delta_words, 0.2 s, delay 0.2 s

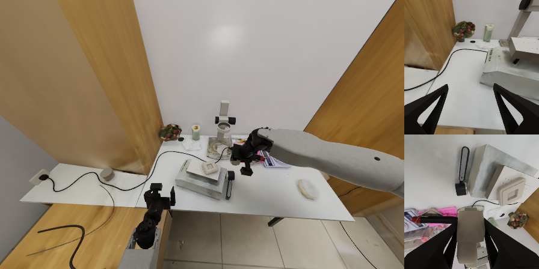R 177 526 399, -21 94 25, -97 -23 4, 45. L -185 629 293, 0 38 92, 100 1 -1, 89. Base. Camera 746, 1 67 74, 100 -1 0

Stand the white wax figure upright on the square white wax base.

R left 44 up 15 near 9 tipaway 13 ccw 8 tipright 4 close 6 L right 0 B500500500
